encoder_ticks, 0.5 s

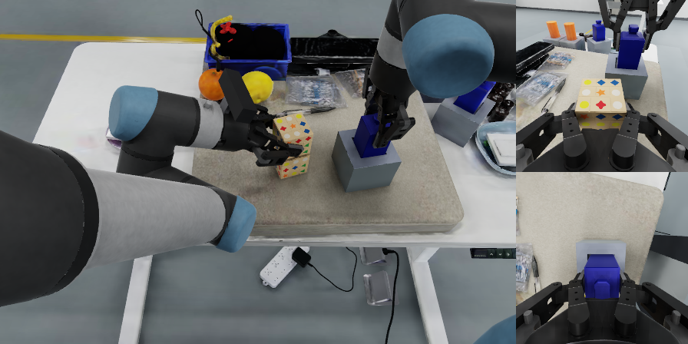R joints -186 -86 103 -107 -90 71, 517 -174 178, 0 0 -100, -98 -22 0, 42. L joints -207 -68 124 -198 -126 25, 526 -29 138, 30 -81 -50, -94 -35 0, 52. Camera 69 22 665, 58 0 -81, 2 -100 1
-74,1067,3220,830,1024,2851,42,-305,1278,3462,-208,611,2331,52

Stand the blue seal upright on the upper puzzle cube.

-70,1054,3153,915,1023,2850,2,-305,1281,3462,-213,611,2331,12
